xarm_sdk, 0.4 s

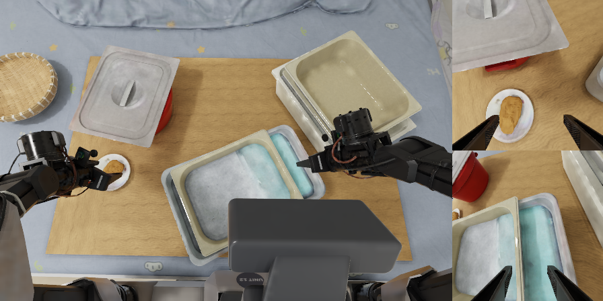R 319 -167 172, 13 43 -89, 29 -88 -38, 40. L 307 379 157, 33 -13 -93, -44 -90 -3, 70. Camera 178 52 763, 29 0 -96, -1 -100 0
right.set_servo_cartesian([319.5, -167.1, 171.9, -157.1, -13.8, 12.6])
right.set_gripper_position(358)
left.set_servo_cartesian([306.8, 379.3, 156.9, -178.2, -20.7, -26.4])
left.set_gripper_position(630)

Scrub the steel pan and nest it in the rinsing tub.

right.set_servo_cartesian([317.1, -145.6, 158.1, -157.0, -13.3, 18.9])
right.set_gripper_position(380)
left.set_servo_cartesian([310.4, 404.2, 139.6, -179.4, -18.3, -28.5])
left.set_gripper_position(640)
